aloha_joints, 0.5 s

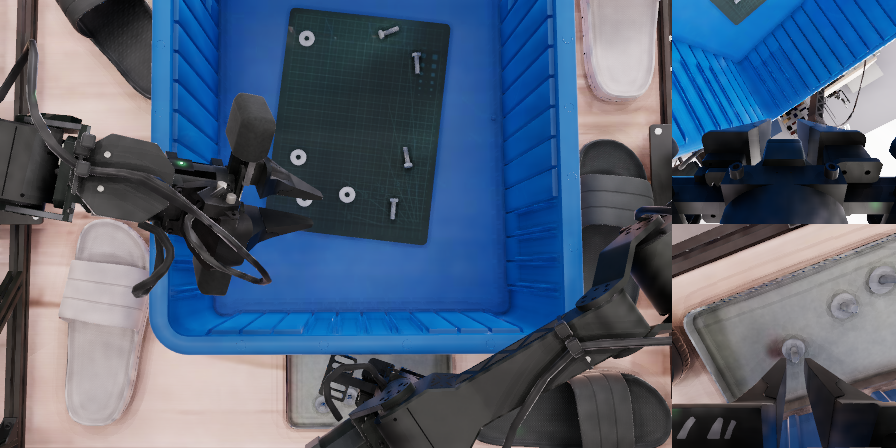R joints 34 138 121 -70 -1 -37, -267 -61 53, -5 2 -100, 33 94 0, 12. L joints -10 78 54 -3 -5 33, -62 35 246, -8 -90 -43, 79 -33 52, 27. Camera -118 -7 861, 6 2 -100, 0 -100 -2
[-0.182, 1.358, 0.947, -0.045, -0.080, 0.582, 0.34, 0.589, 2.415, 2.112, -1.221, -0.021, -0.651, 0.16]

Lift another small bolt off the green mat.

[-0.182, 1.358, 0.947, -0.045, -0.080, 0.582, 0.35, 0.623, 2.455, 2.270, -1.315, -0.018, -0.616, 0.40]
